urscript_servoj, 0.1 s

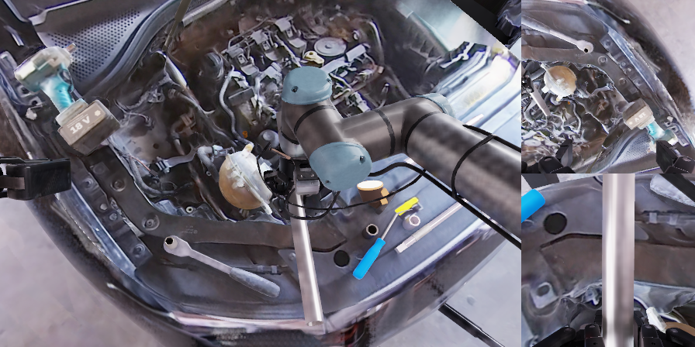R joints 109 -59 94 -111 -86 15, 486 32 33, -25 -2 -97, -8 100 0, 34. L joints 72 -127 111 -103 -81 -15, 374 360 438, 50 1 -86, 0 100 1, 87. Camera 218 113 793, 39 -1 -92, 1 -100 1
servoj([1.9106, -1.0330, 1.6469, -1.9356, -1.5079, 0.2531]) # right
rq_move(157) # right
servoj([1.2515, -2.2153, 1.9431, -1.7996, -1.4101, -0.2701]) # left
rq_move(0) # left

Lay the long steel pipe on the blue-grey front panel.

servoj([1.9107, -1.0645, 1.6260, -1.8868, -1.5091, 0.2535]) # right
rq_move(255) # right
